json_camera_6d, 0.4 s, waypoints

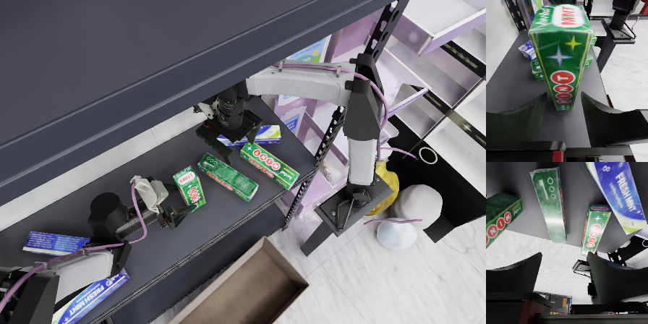R -12 -32 758, -9 49 87, 63 -65 44, 86. L -150 91 764, 80 -44 40, 58 72 -37, 63. Camera 795, 0 -47 -88
{"right": {"position": [-0.012, -0.032, 0.758], "rotation": [-0.775, -0.583, 0.246, 0.625, -0.648, 0.435], "gripper": 0.086}, "left": {"position": [-0.150, 0.091, 0.764], "rotation": [0.121, -0.532, -0.838, 0.584, 0.721, -0.373], "gripper": 0.063}}

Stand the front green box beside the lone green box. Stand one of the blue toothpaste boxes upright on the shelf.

{"right": {"position": [-0.026, 0.024, 0.800], "rotation": [-0.813, -0.424, 0.400, 0.569, -0.726, 0.386], "gripper": 0.087}, "left": {"position": [-0.191, 0.113, 0.737], "rotation": [0.110, -0.553, -0.826, 0.661, 0.661, -0.355], "gripper": 0.064}}
